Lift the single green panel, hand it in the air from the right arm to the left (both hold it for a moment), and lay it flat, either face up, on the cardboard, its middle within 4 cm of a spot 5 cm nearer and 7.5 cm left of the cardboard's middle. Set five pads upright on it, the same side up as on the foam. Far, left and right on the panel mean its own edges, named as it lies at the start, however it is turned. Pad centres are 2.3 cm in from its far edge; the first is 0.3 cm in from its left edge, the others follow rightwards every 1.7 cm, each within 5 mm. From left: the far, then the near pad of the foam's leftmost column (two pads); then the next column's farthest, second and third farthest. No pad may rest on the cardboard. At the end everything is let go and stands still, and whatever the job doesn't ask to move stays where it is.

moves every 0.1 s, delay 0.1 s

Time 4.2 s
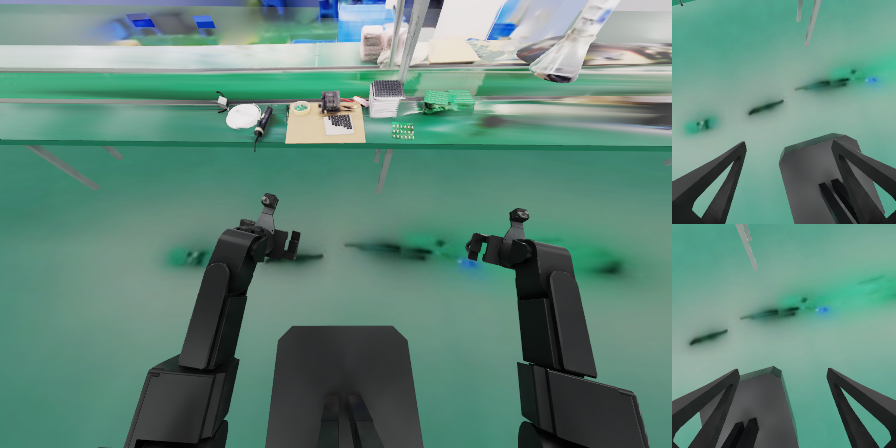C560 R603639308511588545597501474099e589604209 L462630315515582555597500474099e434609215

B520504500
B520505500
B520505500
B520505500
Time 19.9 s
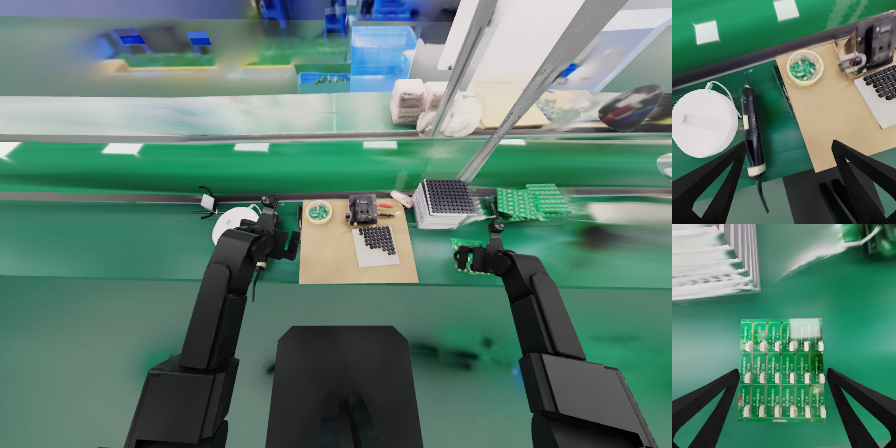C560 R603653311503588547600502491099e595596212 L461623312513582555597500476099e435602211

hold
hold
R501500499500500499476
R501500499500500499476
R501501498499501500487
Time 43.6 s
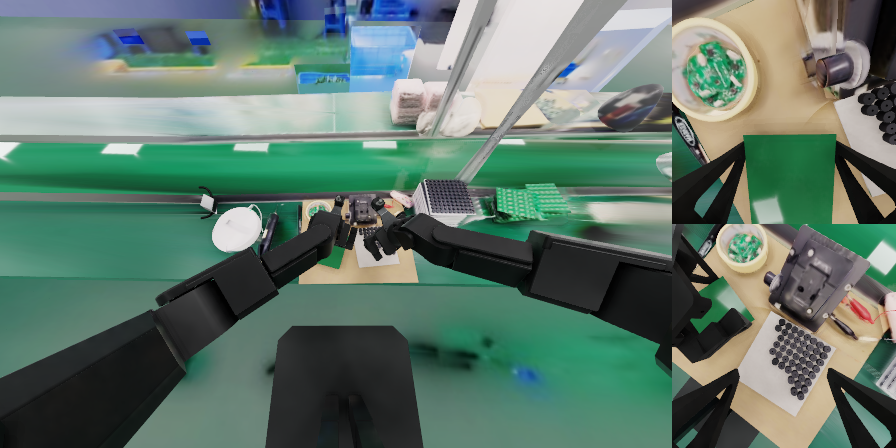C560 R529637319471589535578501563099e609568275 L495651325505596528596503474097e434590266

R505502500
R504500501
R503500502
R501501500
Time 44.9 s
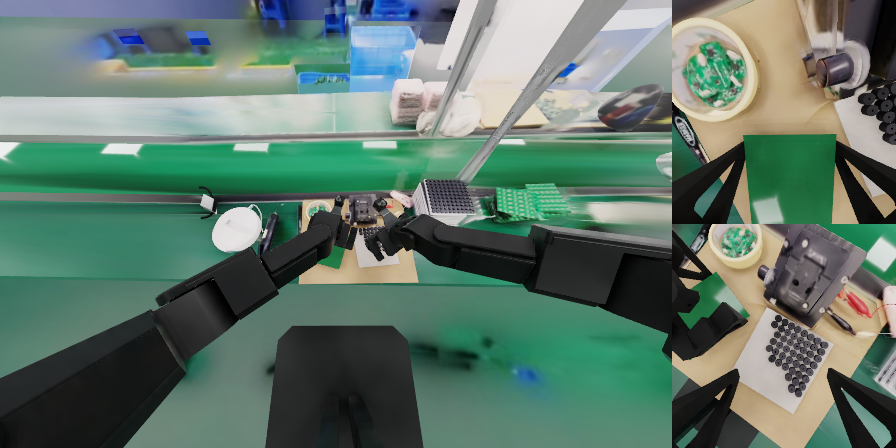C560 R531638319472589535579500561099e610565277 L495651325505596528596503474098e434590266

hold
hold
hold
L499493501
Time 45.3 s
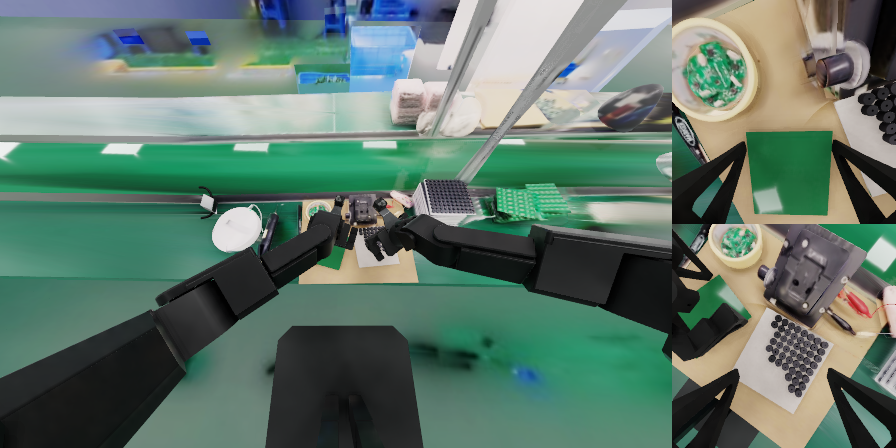C560 R531638319472589535579500561099e610565277 L495651325505596528596503474099e434590266

L497486503
L493475501503501499500
L483469499504500499500
R492503504499498497482 L462470494507500499500
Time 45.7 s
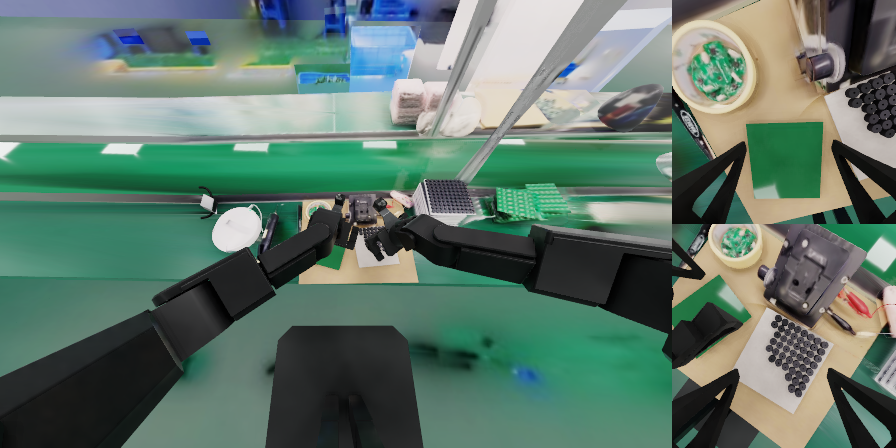C560 R531638319472589535579500561099e609565278 L495646323506596527596501474099e431590265

R484506508498496494482 L450473488508500498500
R471508517497493490460 L442478479507500498500
R463511520496491487467 L443478479507500498500
R469510520497493489463 L447475480507500497500
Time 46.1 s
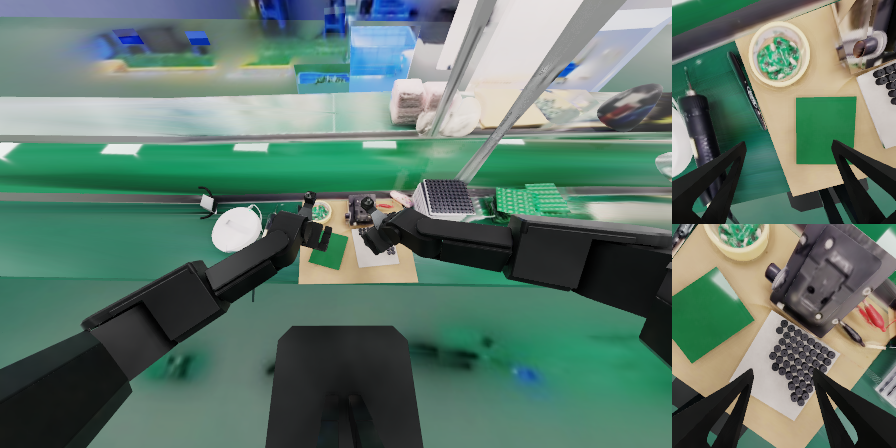C560 R524641322480594529574495567057e601565284 L475637318507593536597502475099e412585255

R479509515498495491482 L447474481508500497500e451478457
R494511513499498494494 L449476482507500498500e455475458
R501512514 L453479482505500498500
R502509512 L466482489505500499500
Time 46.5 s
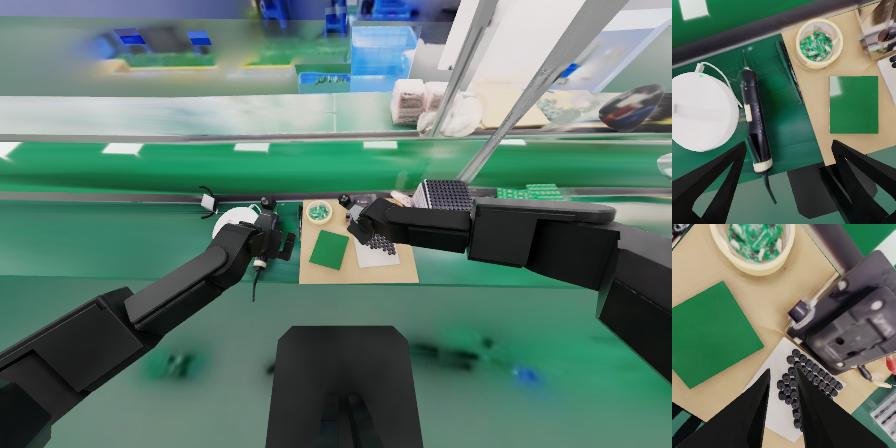C560 R517644327488596526569489572029e588565292 L454629311512589544597499476099e394577239

R499507509 L475487492504500500500
R496504507 L491494495
R496502505 L497497497
R497501503 L499498500
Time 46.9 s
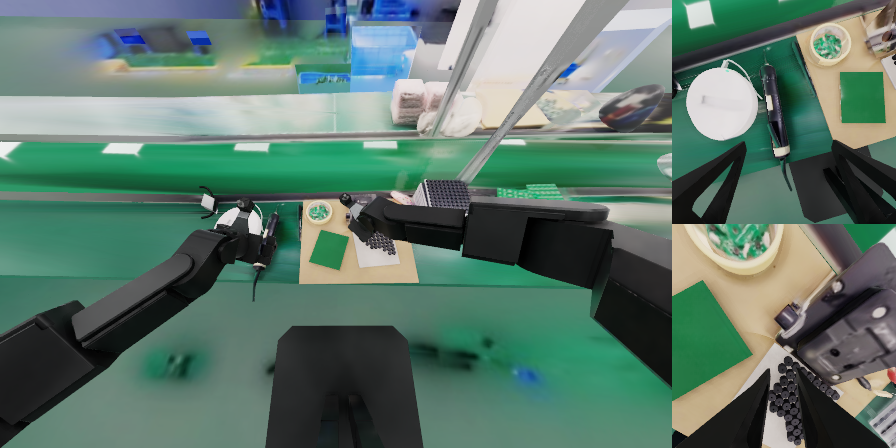C560 R517647330489596526569489571029e587565293 L446626308512587547597500476099e387571232

R497500502 L500498500
R496499501 L500498500
R496499501 L500498500
R496499501 L499498499
R496499501
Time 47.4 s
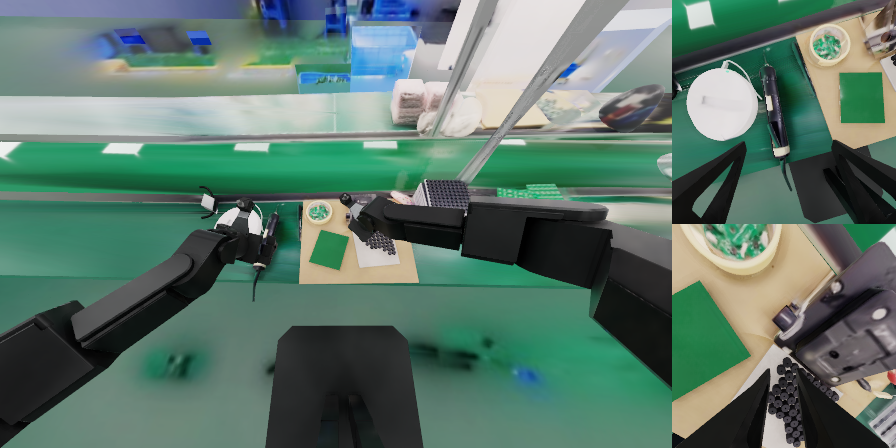C560 R518647330489596526569488571029e586565293 L446625308512587548597499476099e386571232

R498499501
hold
hold
hold
R500503500500500501489
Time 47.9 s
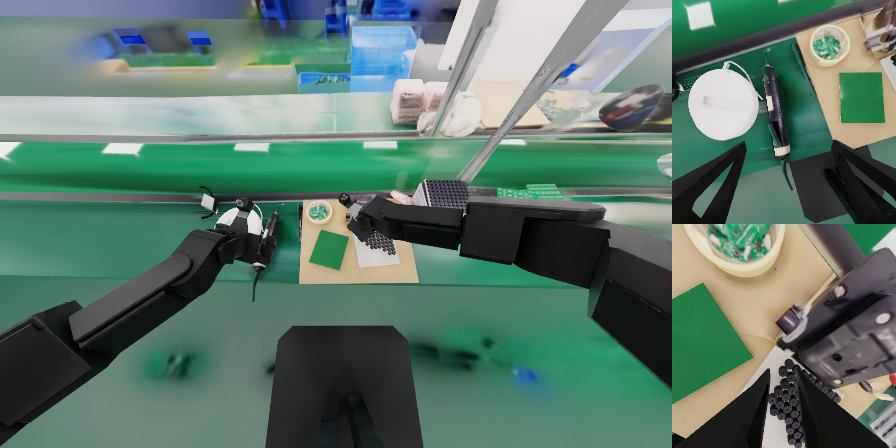C560 R517647330489596526569489572029e586565293 L446625308512587548597500476099e386570232

R500505500500500501489
R501505503500501500494
R499504504
R498503505
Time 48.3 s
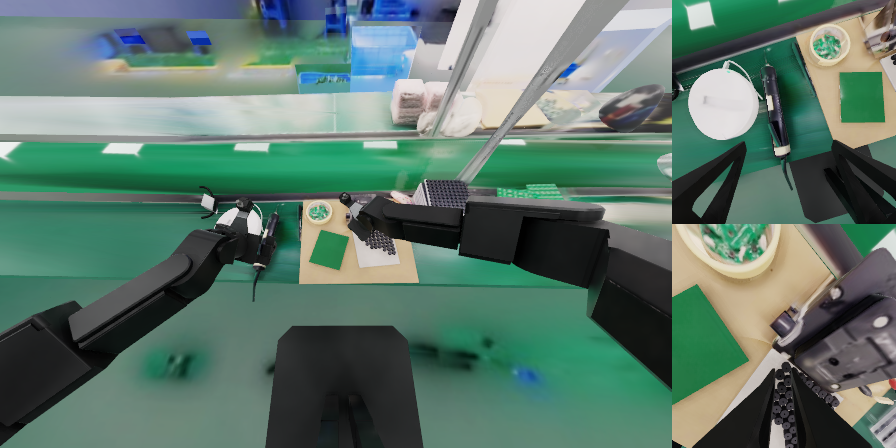C560 R517648332489596526569489571017e585565293 L446625308512587548597500475099e386570232

R499501506
R500500506
R501499507
R501501505
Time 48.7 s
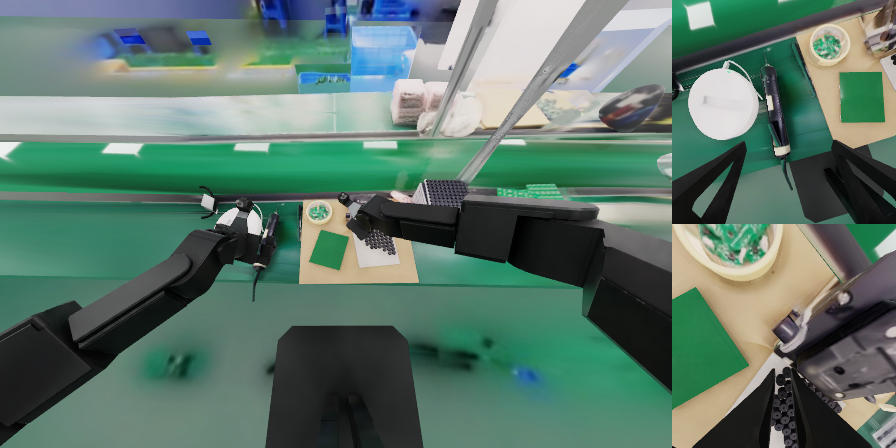C560 R516649332488596525568490572017e584566294 L446625308512587548597500475099e386570232

R502502503
R502503502
R502503501
R503505500
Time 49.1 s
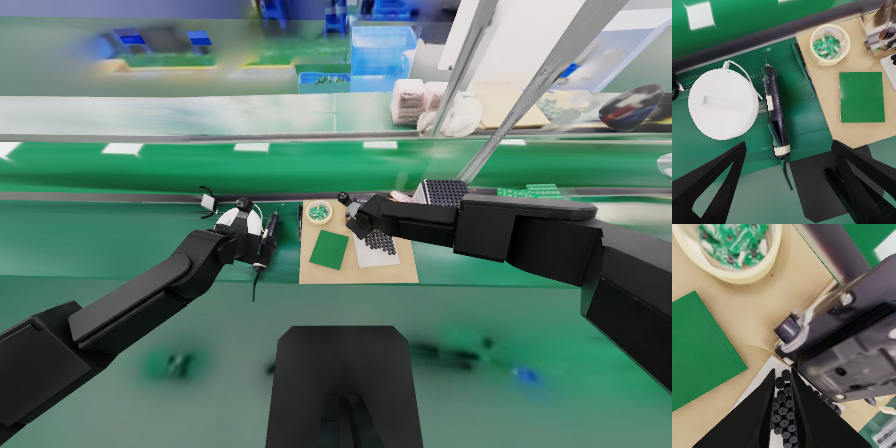C560 R516649333488596526569489572017e584566294 L446625308512587548597500475099e386570232

R503507500
R503508499
R503509498
R503507498
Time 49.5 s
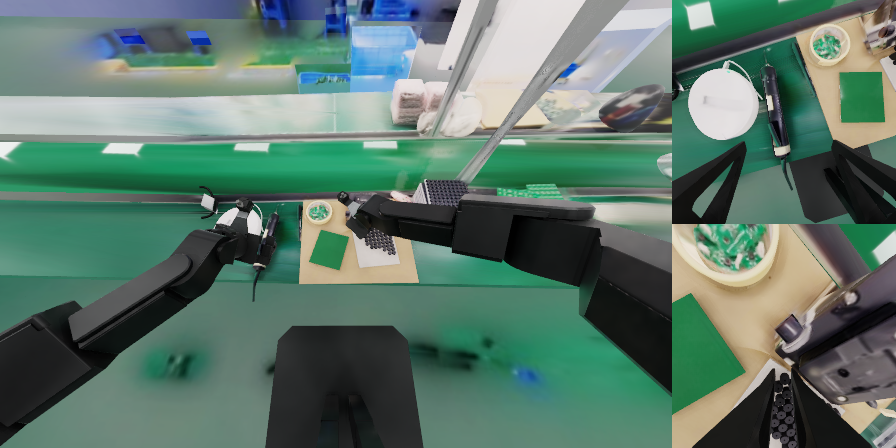C560 R516650334488596526569489572017e583566294 L446625308512587548597500475099e386570232

R503506498
R504505497
R503505497
R503505497
R503505497
R503505497
R503504497
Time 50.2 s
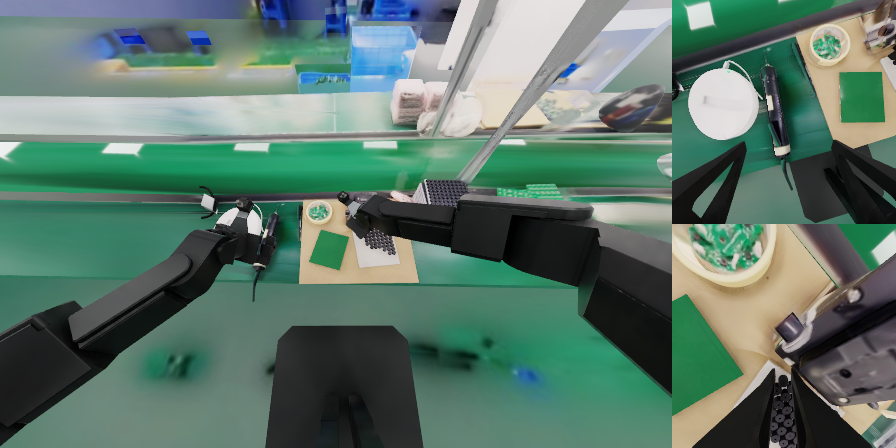C560 R516650334488596527569489572017e583566294 L446625308512587548597500475099e386570232

R501502497
R500501498
R500501498
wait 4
R499500500500500500492
R499500500500500500492
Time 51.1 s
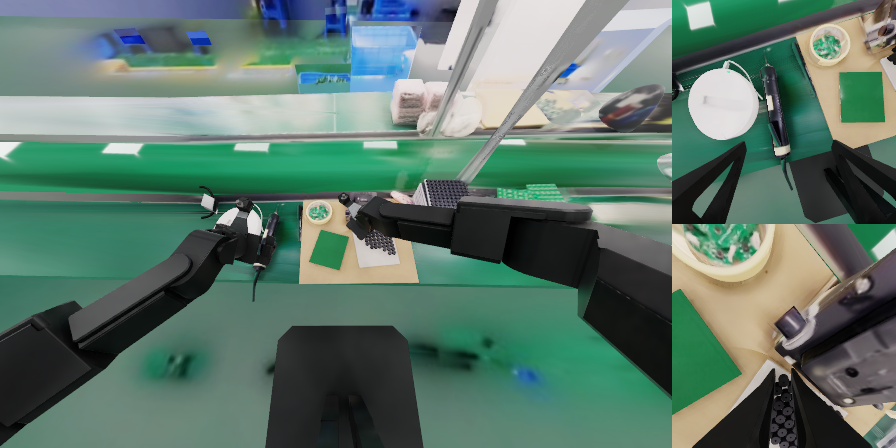C560 R516651334488596526569489571015e583567293 L446625308512587548597500475099e386570232

hold
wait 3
R501494502
R501488503
R496480500
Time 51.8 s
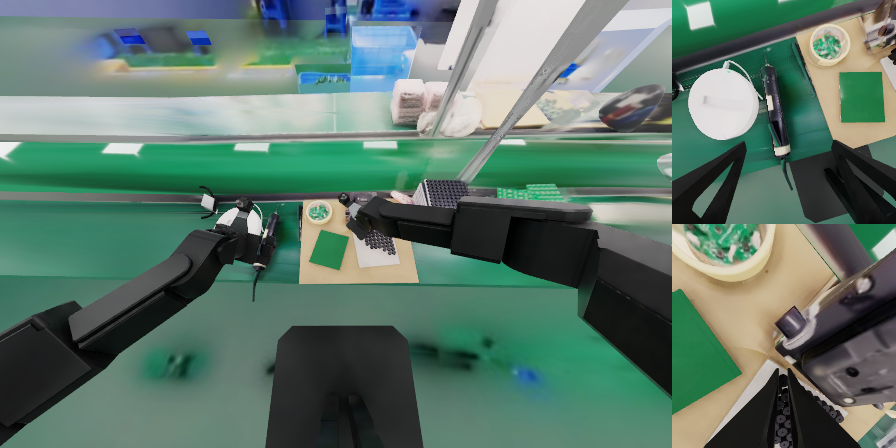C560 R516651333488596526569489571009e583566293 L446625308512587548597500475099e386570232

R493476496
R479482479501497501500
R466489464502496502500
R466497459500495502500
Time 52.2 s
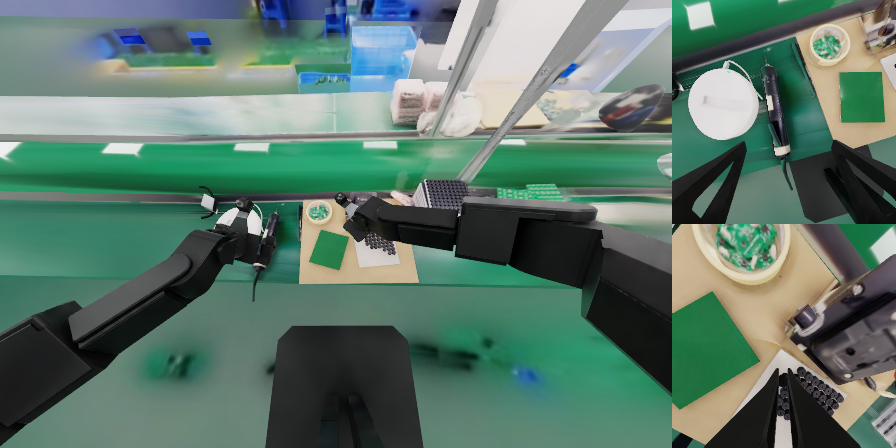C560 R513645329490596528570487570009e583567293 L446625308512587548597500475099e386570232

R467503458497494502500
R482503483498497501500
R493503505
R499503512
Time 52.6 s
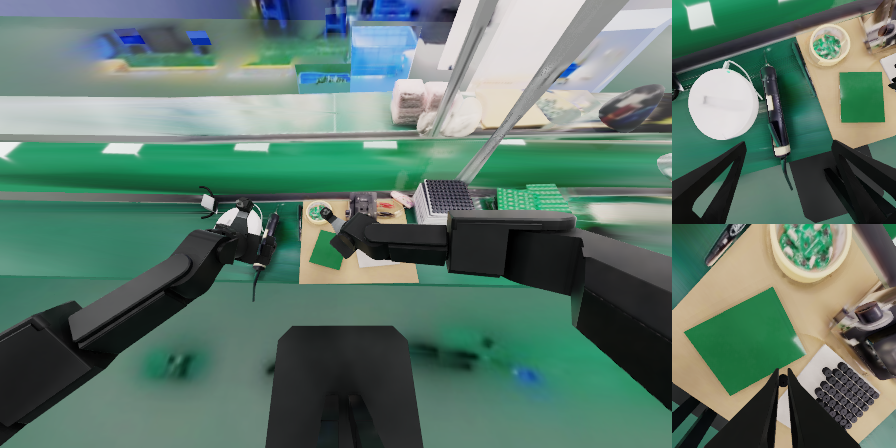C560 R504646317487596525566490574009e580570292 L446625308512587548597500475099e386570232

R500503513
R498501509
R497499507
R497498506
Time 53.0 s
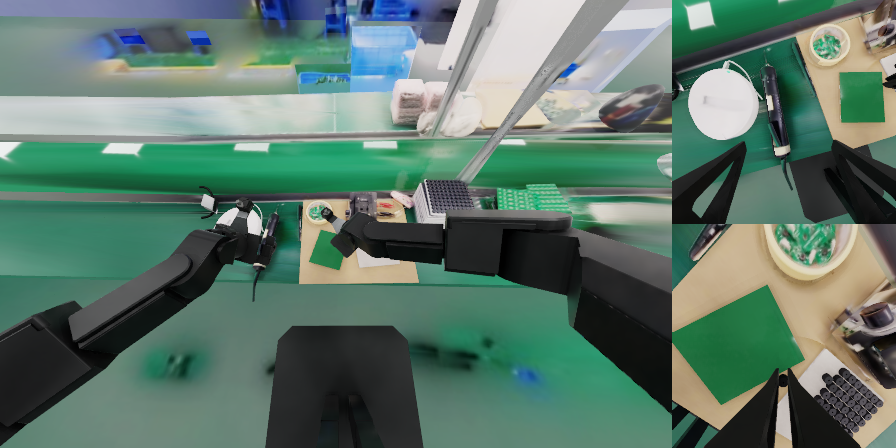C560 R505649319488596525566489574009e579570292 L446625308512587548597500475099e386570232

R497497506
R496496505
R496496505
R496496505
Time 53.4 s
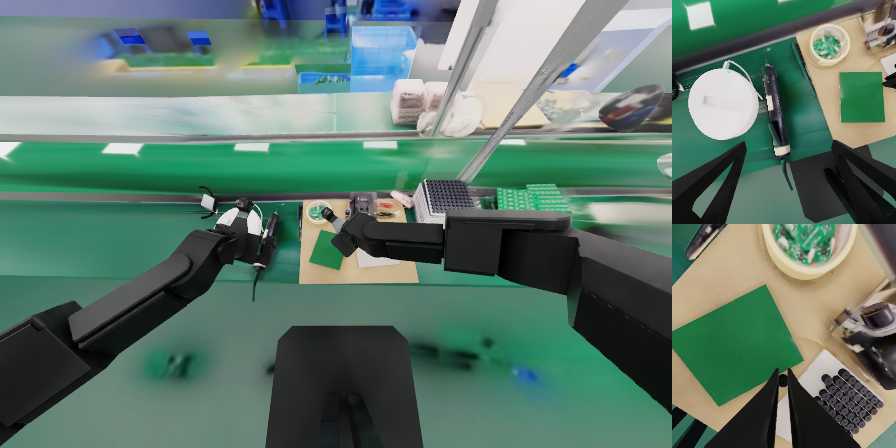C560 R505649319488596525566489574009e578570292 L446625308512587548597500475099e386570232

R497497504
R499497504
R500497504
R500498503
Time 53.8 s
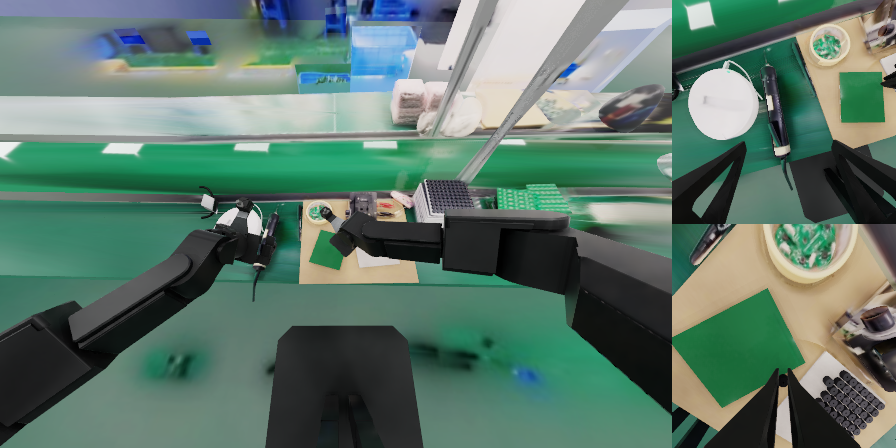C560 R504649320487596524567490574009e578570292 L446625308512587548597500475099e386570232

R500499502
hold
hold
R499501502
R499503505
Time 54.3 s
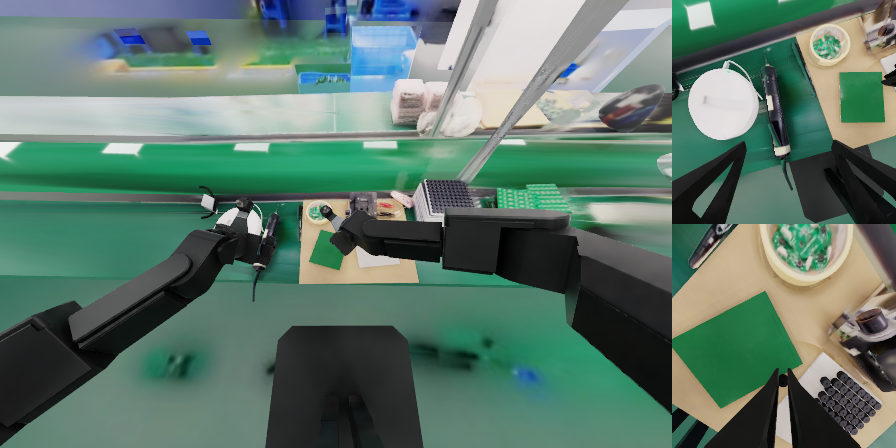C560 R504648320487596525567490574009e578570292 L446625308512587548597500475099e386570232

R499505506
R500506505
R501504502
R501502500
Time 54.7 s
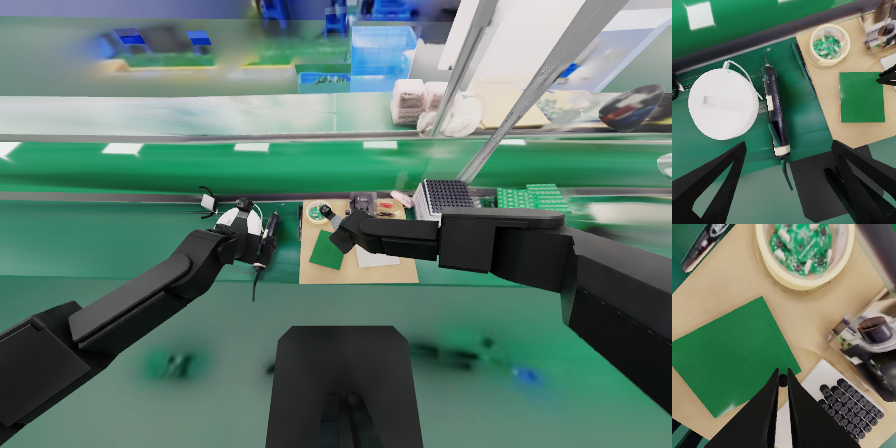C560 R504650322487596525567490574009e577570292 L446625308512587548597500475099e386570232

hold
hold
hold
R500501499500499500513
R500501499500499500513
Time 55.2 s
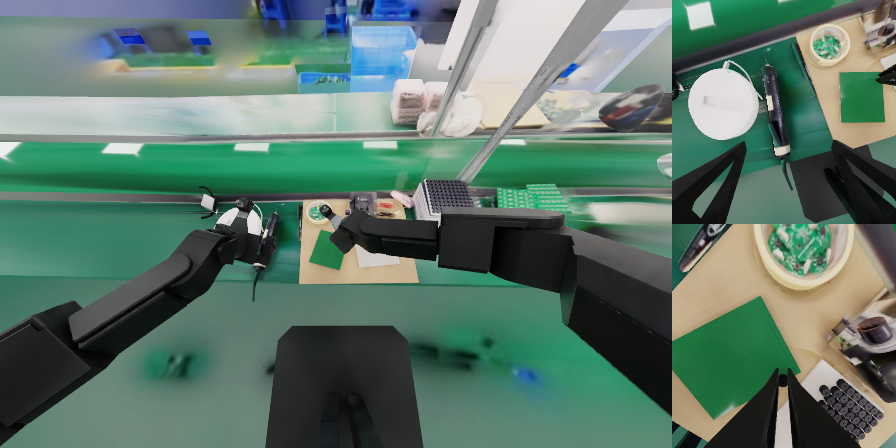C560 R504650322487596525566490574012e576570292 L446625308512587548597500475099e386570232

R501501499500500499507
hold
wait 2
R501496500
R503491501
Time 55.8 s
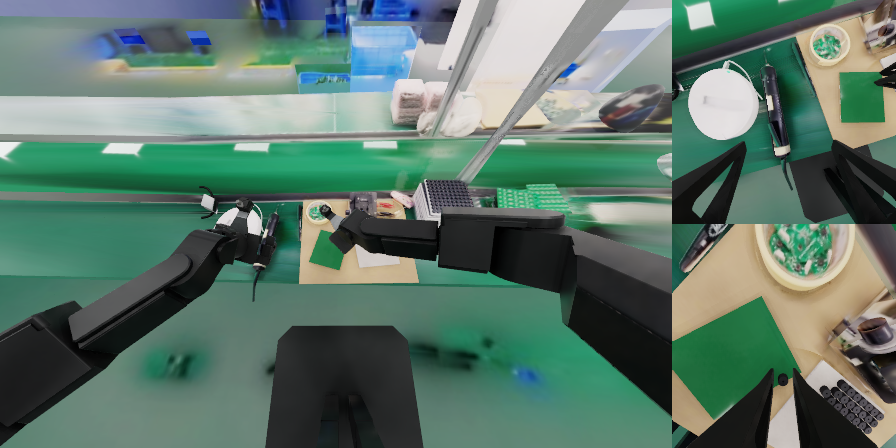C560 R504650322487596525566490574021e577570293 L446625308512587548597500475099e386570232

R507484504500499499506
R510478507499498499506
R527484515497497496508
R539491521494497493506
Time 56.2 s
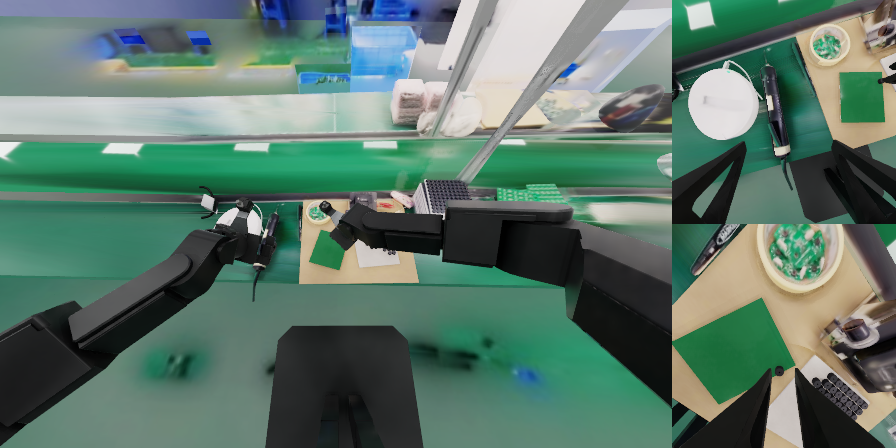C560 R505645323488597522564490576027e578567294 L446625308512587548597500475099e386570232

R538495522495499493506
R531497521498500494500
R517504508499500496500
R507510501
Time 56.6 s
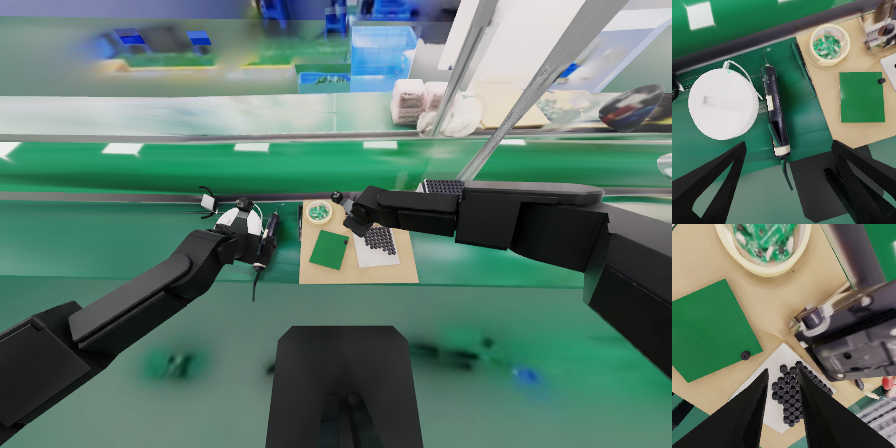C560 R515643330494599516560491579033e583561297 L446625308512587548597500475099e386570232

R504513497
R503512497
R501509495
R500509493
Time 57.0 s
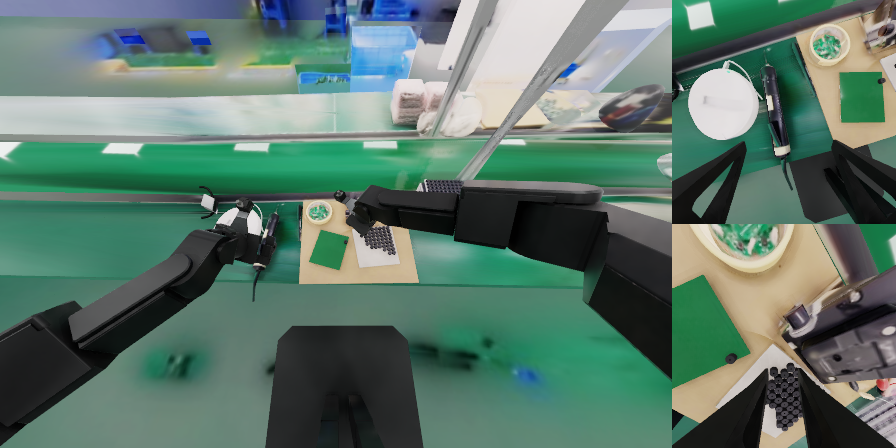C560 R517645332496598517561489578033e582561298 L446625308512587548597500475099e386570232

R500508492
R501507493
R500506493
R500506493
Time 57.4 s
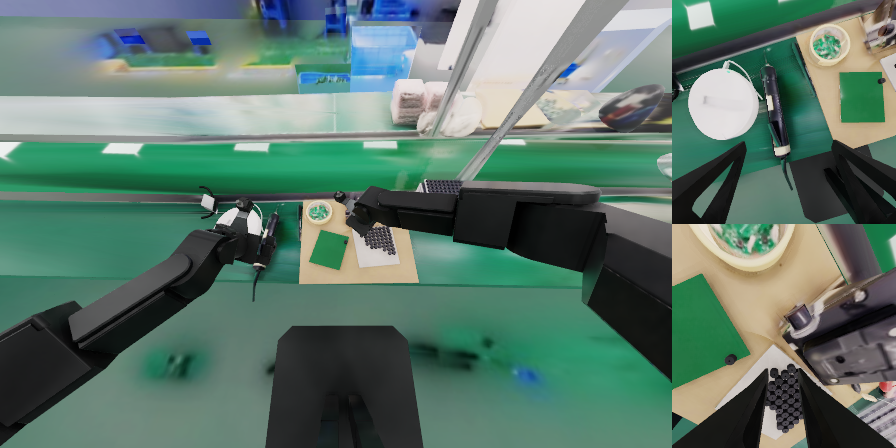C560 R517646332496598517561489578033e582561298 L446625308512587548597500475099e386570232

R500506493
R500505495
R500502498
hold
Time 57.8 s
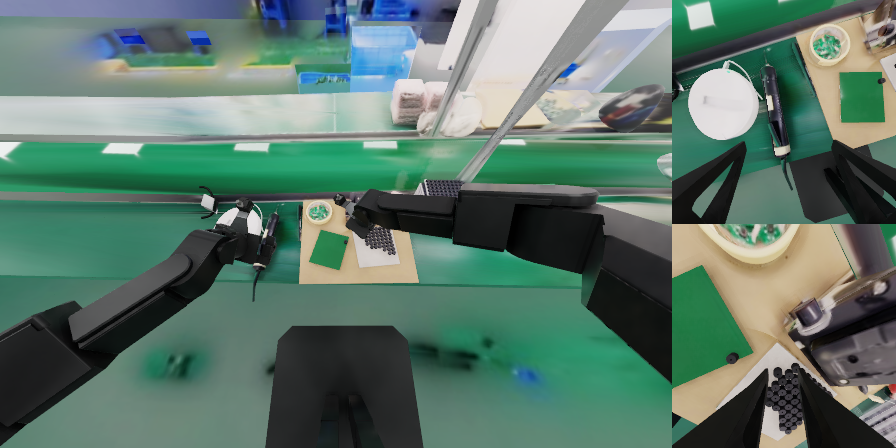C560 R517647330496599516561490579033e582562297 L446625308512587548597500475099e386570232

hold
R502499500499496501500
R503498500498491501500
R507495502499487501500
R510493505499484501500
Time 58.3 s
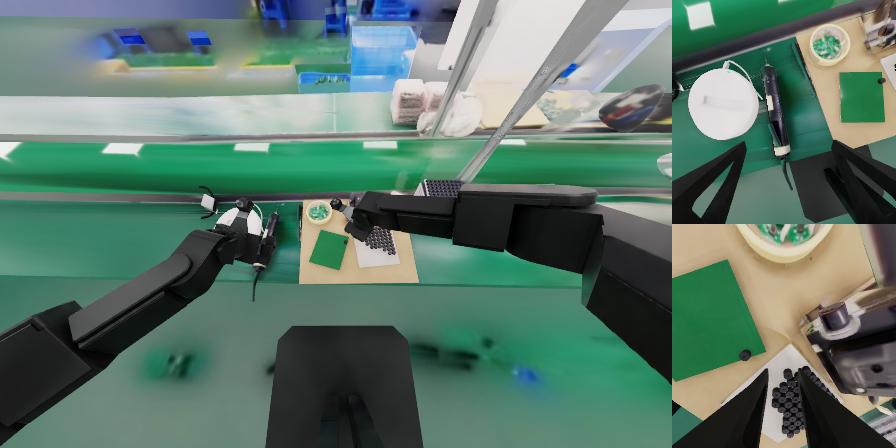C560 R514648326492599512551494586033e582561297 L446625308512587548597500475099e386570232

R513489510500483501500
R512489511500484501500
R512492509500488500500
R511493509501491499500
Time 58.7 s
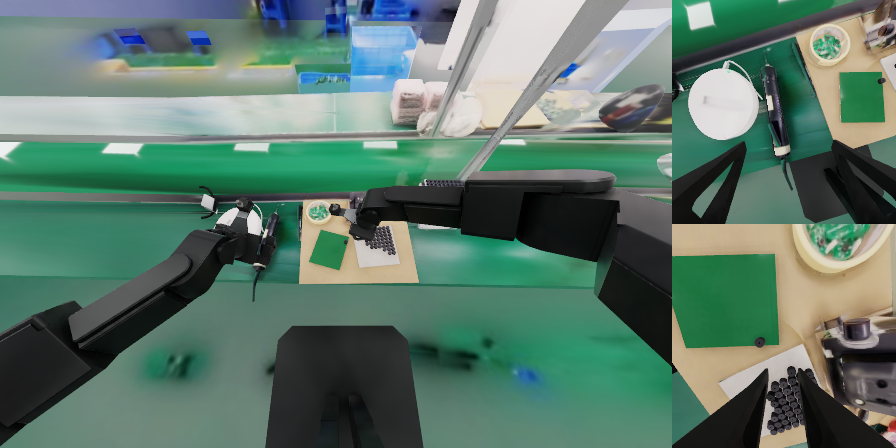C560 R515646325486599505526499596033e583556300 L446625308512587548597500475099e386570232

R509499507501496499500
R507503507
R506504505
R504503504
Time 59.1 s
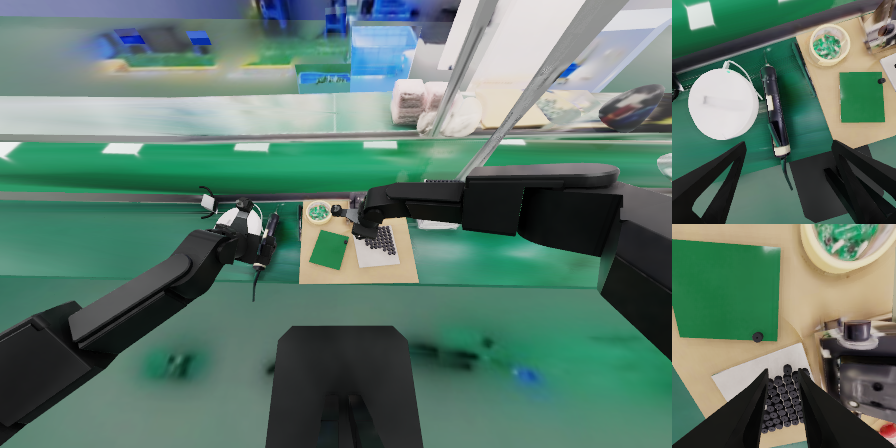C560 R516647326485599505520498598033e583555301 L446625308512587548597500475099e386570232

R503501504
R502502502
hold
hold
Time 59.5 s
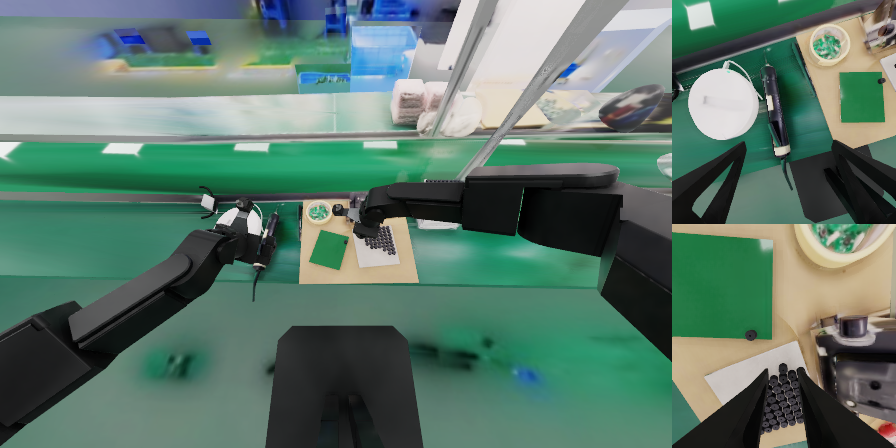C560 R517647327486599506521497598033e583555301 L446625308512587548597500475099e386570232

hold
hold
R500503500501500500486
R500506500501500500486
R500505499499500500493
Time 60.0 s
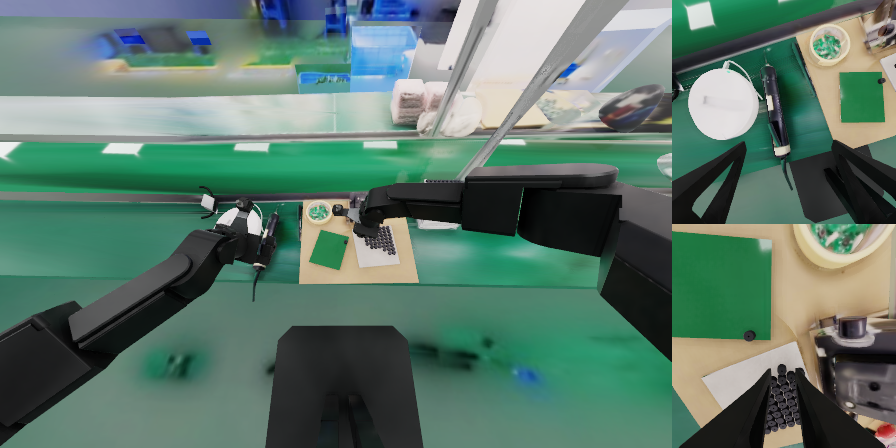C560 R517648328486599507521496598022e583555301 L446625308512587548597500475099e386570232

R500503499
R500502501
R499504500
R499506500
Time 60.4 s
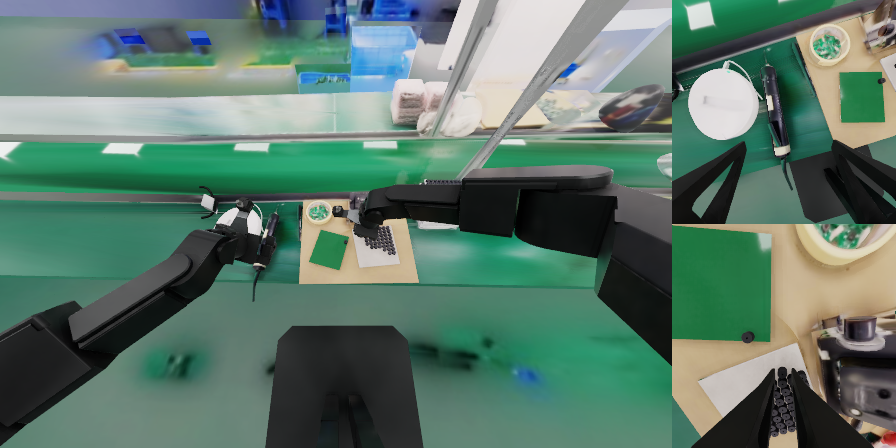C560 R517649328486599507521496598018e582556301 L446625308512587548597500475099e386570232

R499506499
R500505500
R501503500
hold
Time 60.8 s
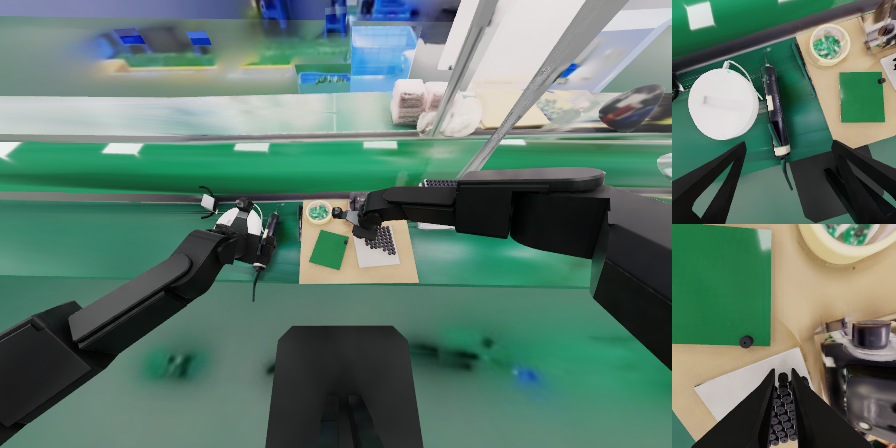C560 R517651327486599506521497598018e581556301 L446625308512587548597500475099e386570232

hold
hold
R500500500500500500491
R500500500500500500491
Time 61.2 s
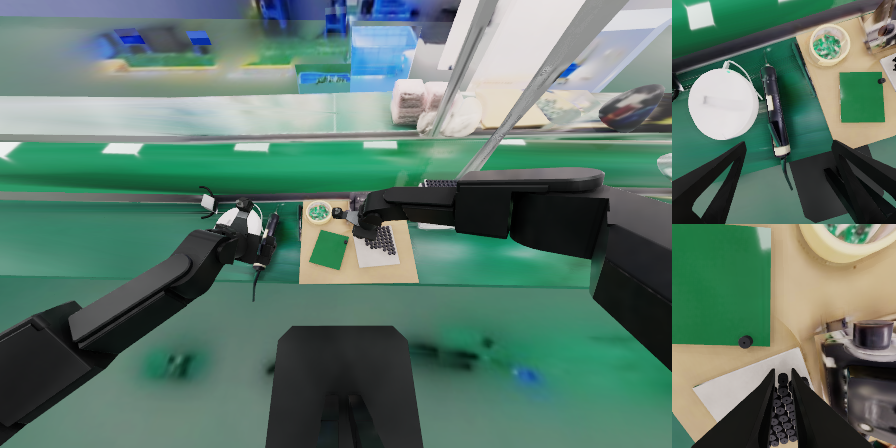C560 R517651328486599506521497598016e581557301 L446625308512587548597500475099e386570232

R500500500500500500495
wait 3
R500494502
R500488503
R498479503501501500500
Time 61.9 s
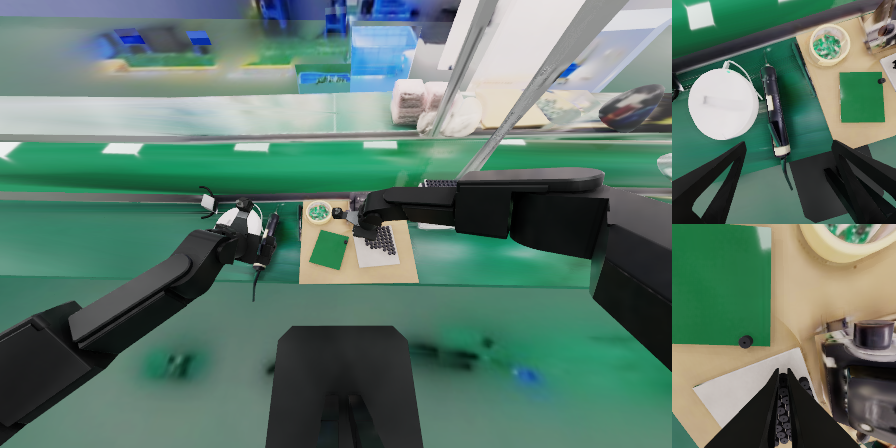C560 R517651327486599506521497598009e581557301 L446625308512587548597500475099e386570232

R493473501
R486476498501509502500
R480481497502516502500
R473488487500517503500
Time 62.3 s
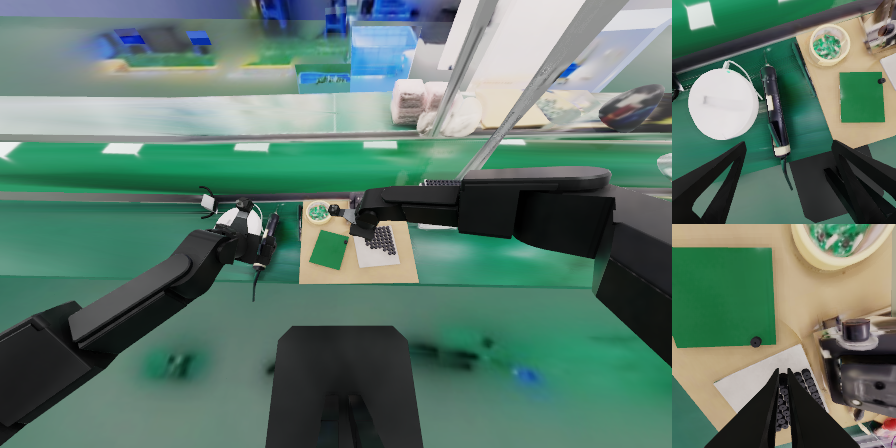C560 R515646327490599509531495595009e581557300 L446625308512587548597500475099e386570232

R470495478498517503500
R466495478499516504500
R467491483500516504500
R475491488500513503500
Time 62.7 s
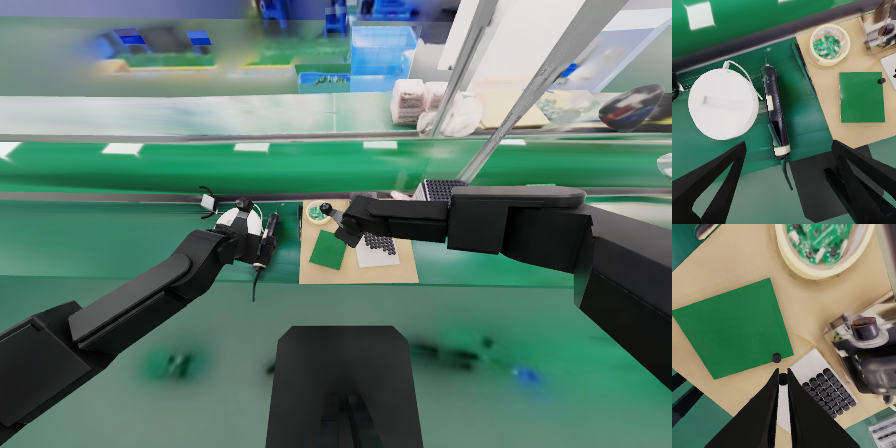C560 R507645321492599512556495583009e578563297 L446625308512587548597500475099e386570232

R480493491500509503500
R489499500500504502500
R494504507
R499506511
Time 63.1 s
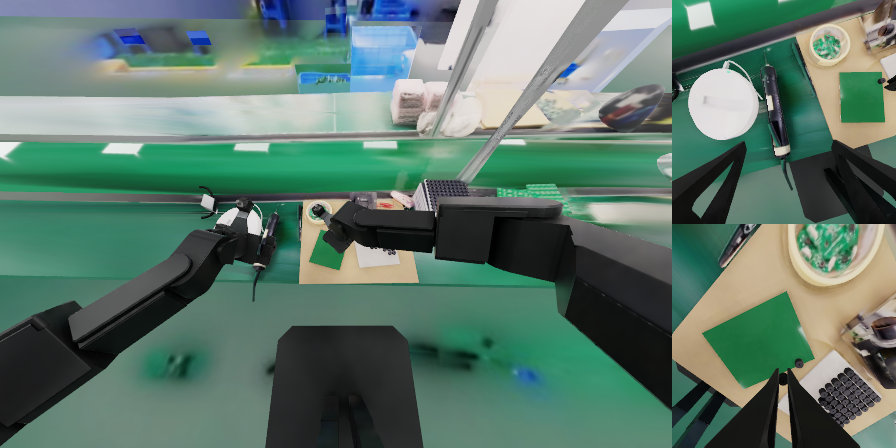C560 R501645317492599512563496577009e574567296 L446625308512587548597500475099e386570232

R501505511
R500503507
R498501505
R498499503
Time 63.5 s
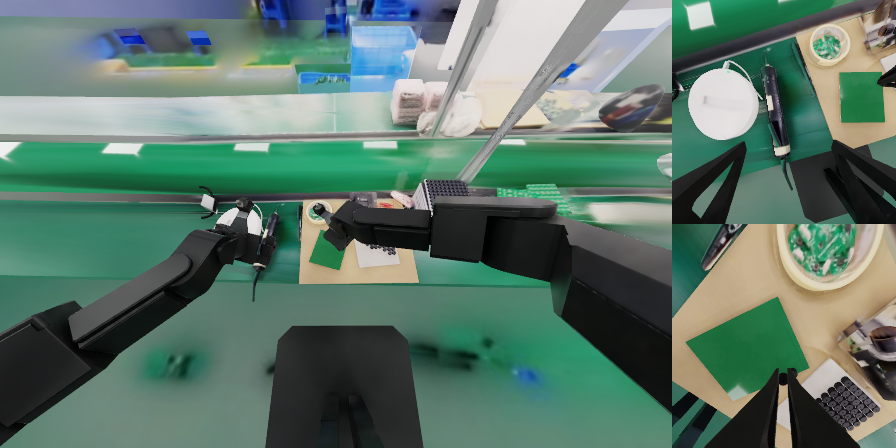C560 R501647320492599513564495577009e573567296 L446625308512587548597500475099e386570232

R498498503
R497497502
R497497502
R497497502
R497497502
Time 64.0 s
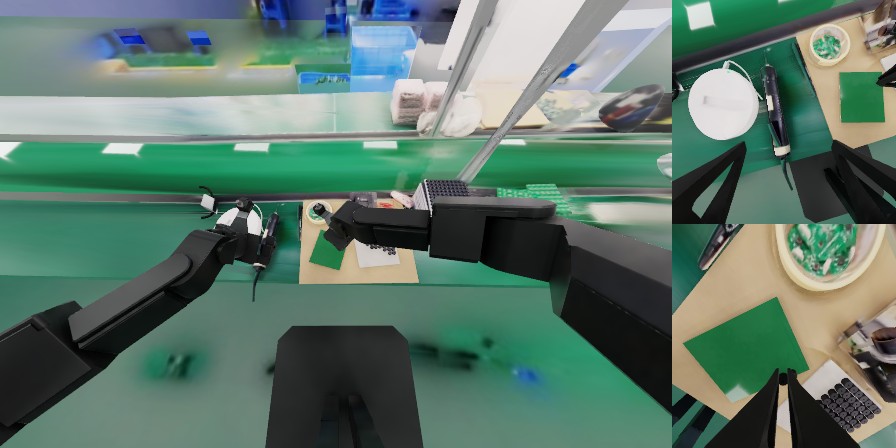C560 R501648320492599513564495577009e572568296 L446625308512587548597500475099e386570232

R498497502
R499498501
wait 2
R500502502
R500504504
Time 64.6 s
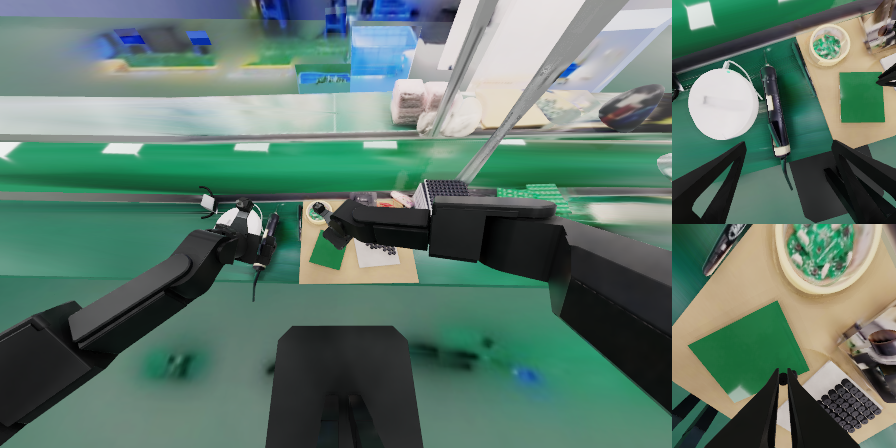C560 R500647321491599512564496577009e572568296 L446625308512587548597500475099e386570232

R501506506499501500500
R501506504
R502505505
R501506504
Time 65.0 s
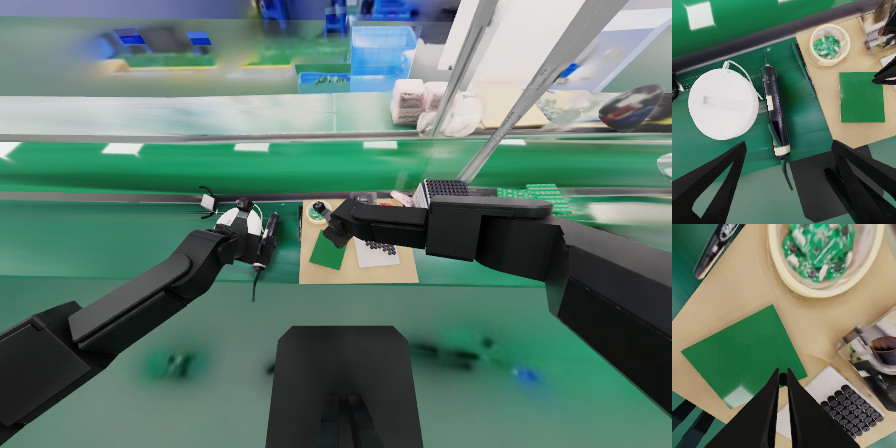C560 R500649322491599512565497576009e571568296 L446625308512587548597500475099e386570232

R500504503
R500502501
hold
hold
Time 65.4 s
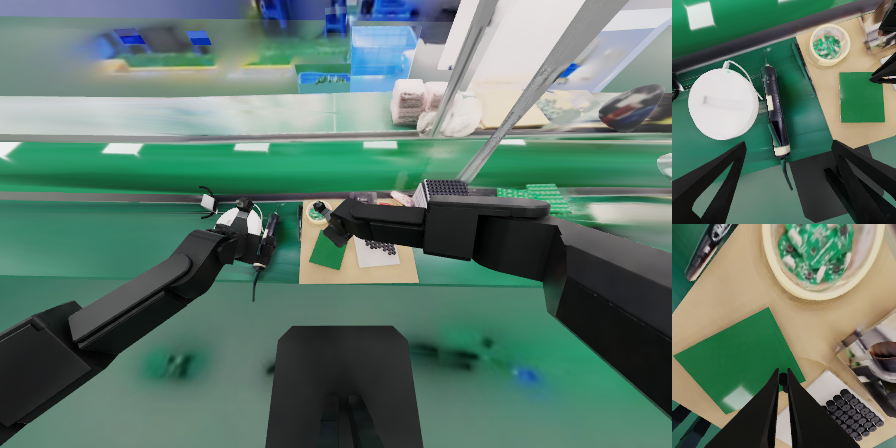C560 R500650323491599512565497576009e570568296 L446625308512587548597500475099e386570232

R500501500500500500513
R501501499500500500513
R500501499500500500508
hold
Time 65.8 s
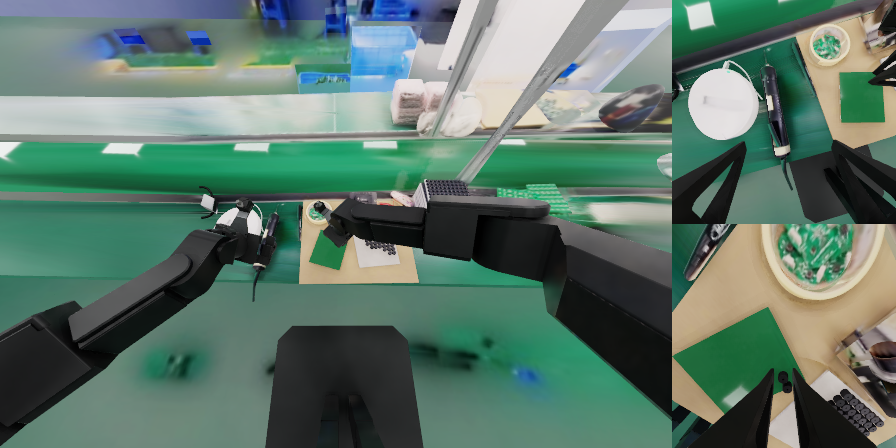C560 R500650323491599512565497576020e570568296 L446625308512587548597500475099e386570232

hold
hold
R502493501
R503487502
R512481509503501501505
